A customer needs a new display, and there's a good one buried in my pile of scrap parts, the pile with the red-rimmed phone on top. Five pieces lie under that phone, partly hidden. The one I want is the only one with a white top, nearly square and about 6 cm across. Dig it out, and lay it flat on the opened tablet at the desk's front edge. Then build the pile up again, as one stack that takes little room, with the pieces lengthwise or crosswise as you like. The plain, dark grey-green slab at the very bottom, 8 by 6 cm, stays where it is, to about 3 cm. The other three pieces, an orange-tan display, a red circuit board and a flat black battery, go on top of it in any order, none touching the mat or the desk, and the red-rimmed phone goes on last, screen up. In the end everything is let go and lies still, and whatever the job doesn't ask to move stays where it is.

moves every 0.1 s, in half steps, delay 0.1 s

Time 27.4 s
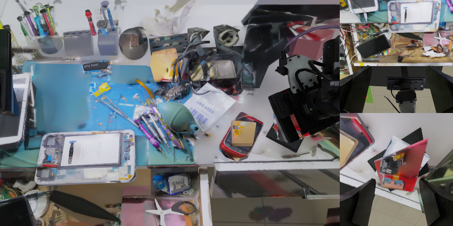C557 R563670348480590539591502541070 L434601318500588547600499501087

R504506502
R502506500
R502506500
R502506498
hold
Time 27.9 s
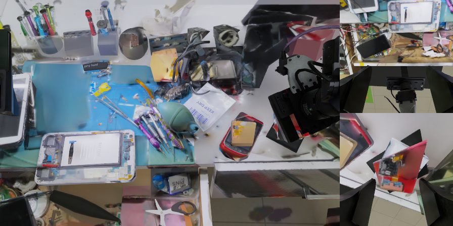C557 R563671348480590540591501541070 L434601318500588547600499501087

hold
hold
hold
R500500500498500500472
R500500500498500500472
R500498500500500500483
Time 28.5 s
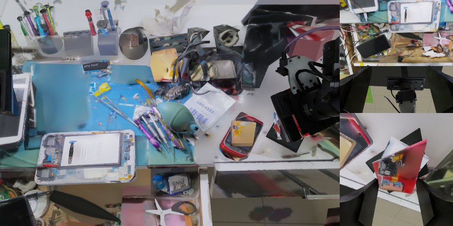C557 R563671348481590540591502541060 L434601318500588547600499501087

R500498500500500500483
R500498500500500500483
R500478500
R500458500
R486434498498504500490
R472412501500508498490
R446420498502522498490
R423436491504534497490
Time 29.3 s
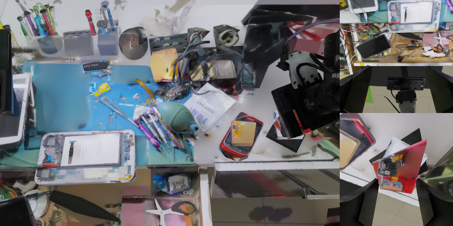C557 R562667348480591538592503540060 L434601318500588547600499501087

R431452490504534497490
R437468488502540496490
R441480489502548496490
R445480491505546495490
R440480495509546495490
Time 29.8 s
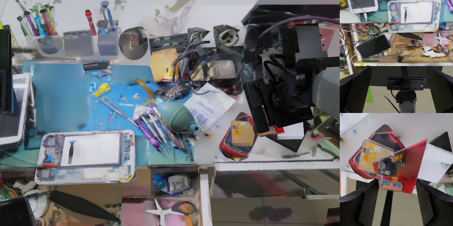C557 R546663346486592538597504526060 L434601318500588547600499501087

R451478502511548495490
R473478507513544495490
R487490508513532495490
R497502510513524495490
R499510510511516493490
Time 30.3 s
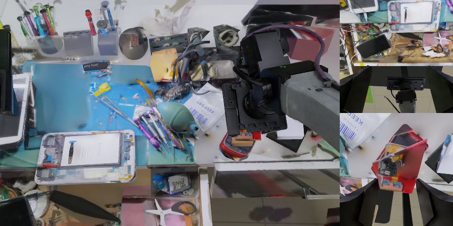C557 R536664345494592539600503508060 L434601318500588547600499501087

R497510510511512495490
R496506514511508495490
R501508512509508495490
R503512510509506495490
R503514508507506495490
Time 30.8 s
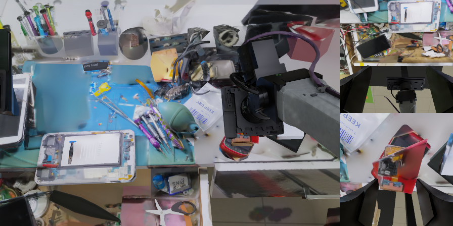C557 R536667345495591541600503505060 L434601318500588547600499501087

R503516508507506493490
R503512510507506493490
R503506508507506495490
R503500508507506495490
R503496508507506495490
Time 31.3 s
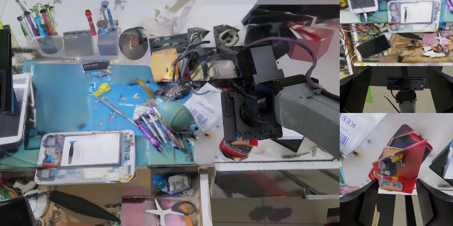C557 R536670345495591541600503505060 L434601318500588547600499501087

R503496508507506495490
R503496506507506495490
R503496506507506495490
R502496504505506495490
R500494504504504497490
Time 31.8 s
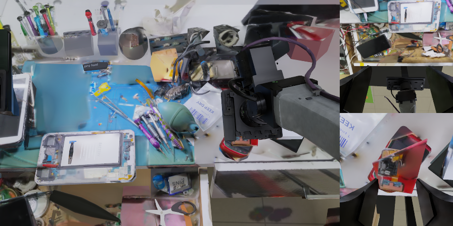C557 R536671345497591542600502504060 L434601318500588547600499501087

R502494504
R502494502
R502496502
hold
R500496500
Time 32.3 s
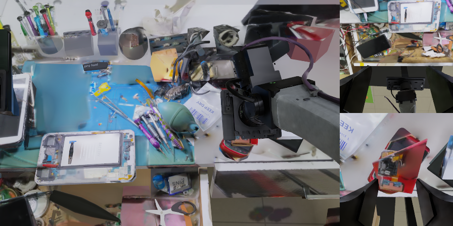C557 R536670346499590543600500502060 L434601318500588547600499501087

hold
hold
hold
R500496500
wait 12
R498500500500500500517
R500500500500500500517
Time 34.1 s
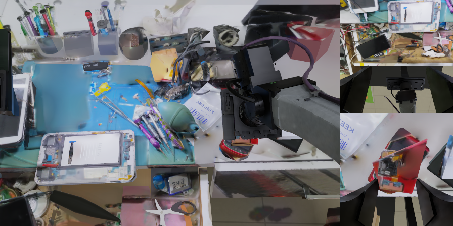C557 R536670346499590543600500502061 L434601318500588547600499501087

R500500500500500500514
hold
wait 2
R500482500
R500462500
R517440506
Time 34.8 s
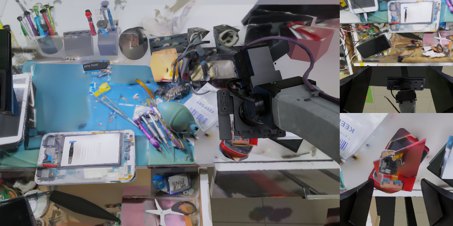C557 R536669346499590544600500502076 L434601318500588547600499501087

R535420512498504500500
R558436523498506500506
R580464522496508500506
R579494514492506499500
R571504511490504501500
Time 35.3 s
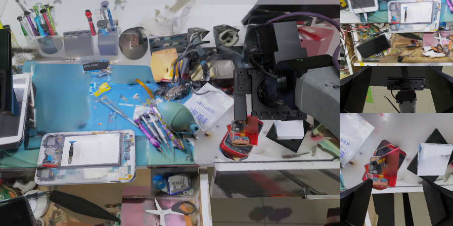C557 R546659350502588547600500495081 L434601318500588547600499501087

R558504517492500501500
R552508520494500501500
R531516514492496501500
R523522511490496503506
R521520513492498503506
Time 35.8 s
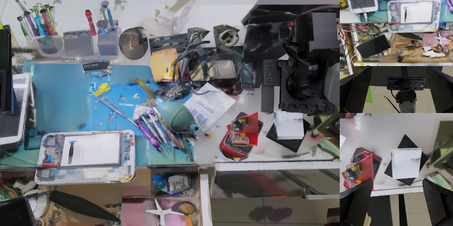C557 R558657353505588547600499490082 L434601318500588547600499501087

R525518513492500503500
R525518511492500503500
R519518512492498503500
R509524509492496503500
R503532506492496503500
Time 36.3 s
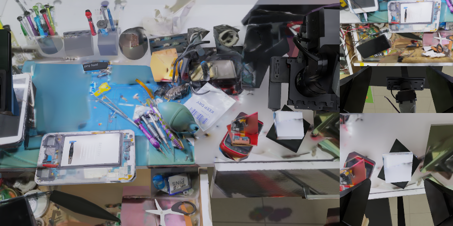C557 R563657355506588546599499489086 L434601318500588547600499501087

R501536506492496503500
R503538508492496503500
R503534508494496503500
R501530508494496501500
R501524508
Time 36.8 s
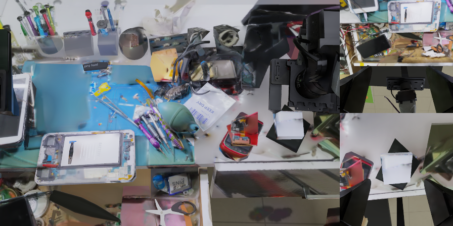C557 R563659355506589545599499489086 L434601318500588547600499501087

R499524508
R499524508
R499524508
R499520506
R499508508
R501496508
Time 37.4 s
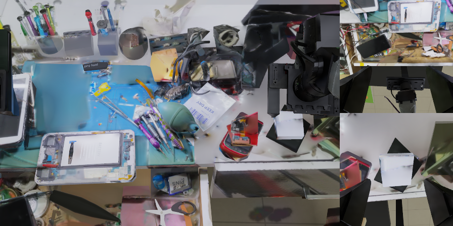C557 R563663354505591542600499490086 L434601318500588547600499501087

R501492508
R501494506
hold
hold
hold
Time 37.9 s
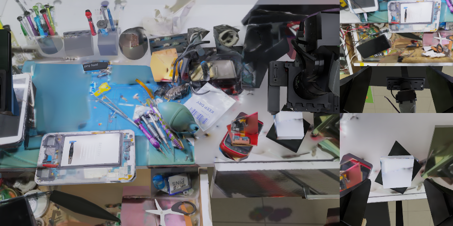C557 R563662356504590543600500491086 L434601318500588547600499501087

R500516500
R500528500500502500500
R500530498
R501536492498502502494
R500542486496504502494
R500544484496504502500
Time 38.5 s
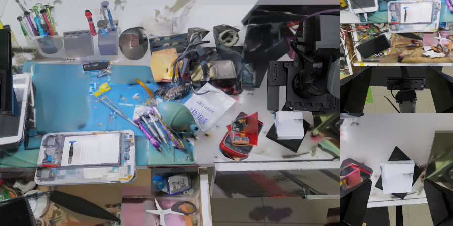C557 R563664358504589545600500491083 L434601318500588547600499501087

R498544484494504501500
R498536486
R500532486
R498534484
R498538482
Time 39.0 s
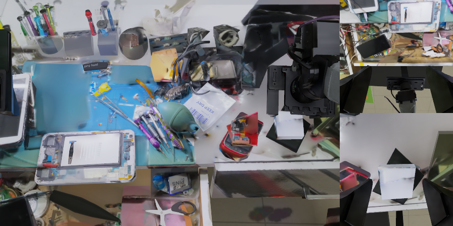C557 R563668358504589545600500491081 L434601318500588547600499501087

R498536482494504501500
R498530482494504501500
R498524482
R498520482
R498522480494504501500
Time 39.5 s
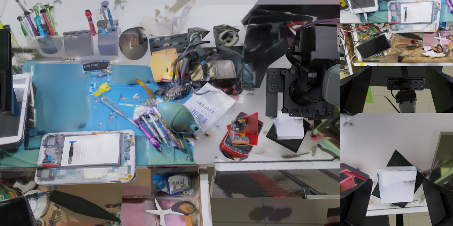C557 R563670358504589545600500491081 L434601318500588547600499501087

R498516482
R499510490
R500504496
hold
hold
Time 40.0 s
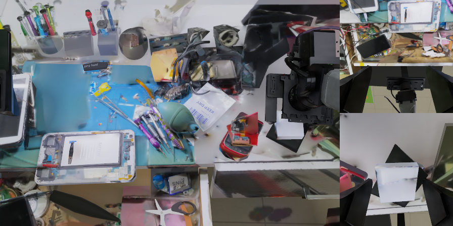C557 R563673356504590543599501489081 L434601318500588547600499501087

R500500498500500498461
R500500498500500498461
R500500500500500498477
R500500500500500500484
R500500500500500500484
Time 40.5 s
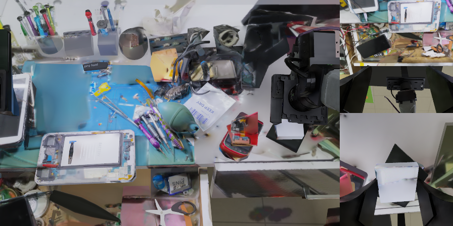C557 R563673356504590543599501489060 L434601318500588547600499501087

R500500500500500500484
R500478500
R500456500
R488422497
R475386493
R451388490504498498490
R426402483506496499490
R413430471504494498490
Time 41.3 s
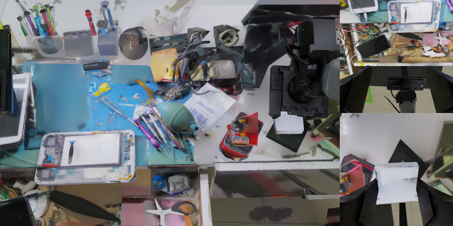C557 R559664355503591542599501489060 L434601318500588547600499501087

R440452477
R447460475
R445460473502502496490
R427458469
R443460473
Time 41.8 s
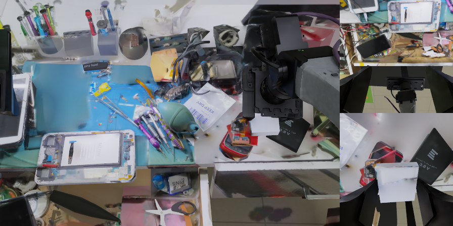C557 R544661351502591541600501494060 L434601318500588547600499501087

R445464473504502498490
R445466473
R433466470504502497490
R445466473
R444466479
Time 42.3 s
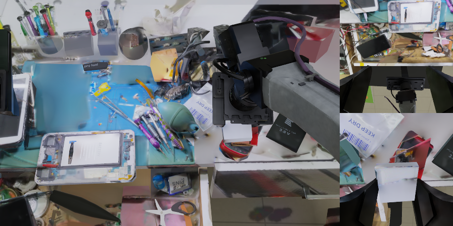C557 R529660347500591542600501497060 L434601318500588547600499501087

R444464483504504497490
R431464486504504497490
R442464493
R442474497504502498490
R442488495
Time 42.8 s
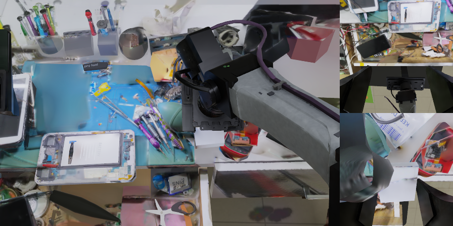C557 R515657343498590543600502500060 L434601318500588547600499501087

R430492496501502494490
R440488495
R440486497
R439486501503502494490
R427490505503502494490
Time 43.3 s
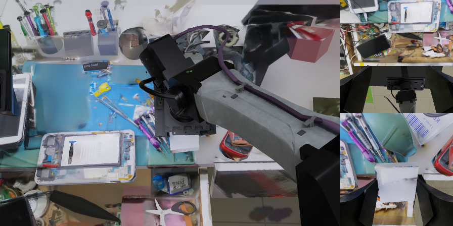C557 R502658342498590543600502501060 L434601318500588547600499501087

R442492499
R444494497
R443494501501502494490
R427494507
R443494501
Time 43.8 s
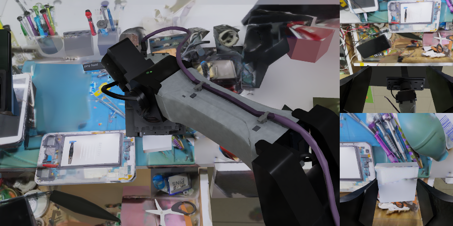C557 R487660343497590543600502502060 L434601318500588547600499501087

R446498498501500494490
R446498499501500492490
R429498506501500492490
R446496499501500492490
R449502492499498492490
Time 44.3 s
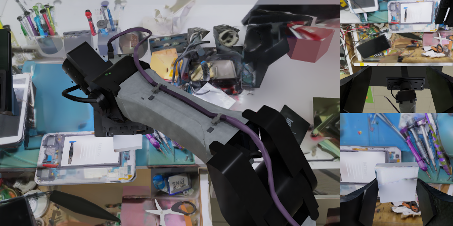C557 R471662345495590544600503505060 L434601318500588547600499501087

R457504493499500492490
R450504500501500492490
R468504496501500492490
R489514493499500490490
R503520494499502490490
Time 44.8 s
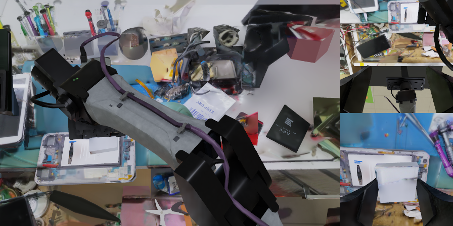C557 R460665345494590544600503507060 L434601318500588547600499501087

R502522500501502492490
R498522504503502492490
R496514503503502494490
R495510505504502497490
R493506505506500499490
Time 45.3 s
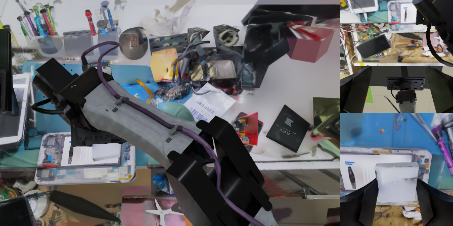C557 R460670344498591541600500506060 L434601318500588547600499501087

R493504507506500499490
R497510506506500497490
R502514502
R502514500
R502508500
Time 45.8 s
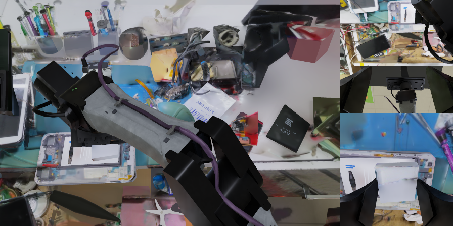C557 R460672345497591542600501506060 L434601318500588547600499501087

hold
hold
hold
hold
hold
